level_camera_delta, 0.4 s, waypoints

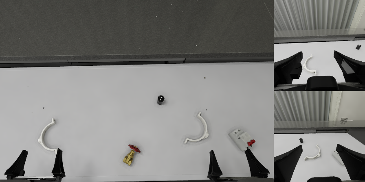R 269 556 40, -2 22 97, 100 0 2, 100. L -301 564 41, -1 18 98, 100 5 0, 100. Camera 726, -2 91 41, 100 2 0

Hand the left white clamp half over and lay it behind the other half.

L499512501483498497488
